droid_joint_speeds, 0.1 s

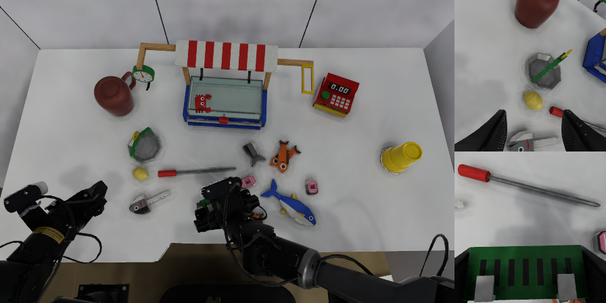R joints 64 96 -56 -42 28 77, 230 23 76, 48 34 -81, 39 -91 -15, 78. L joints -9 44 -34 2 38 -37, 237 274 171, 70 -11 -70, 28 -87 41, 44. Camera 127 2 757, 31 -1 -95, -2 -100 0

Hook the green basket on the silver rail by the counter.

[-0.43, -0.07, -0.14, 1.30, 0.32, -0.99, 0.28, 0.00, 0.00, 0.00, 0.00, 0.00, 0.00, 0.55]
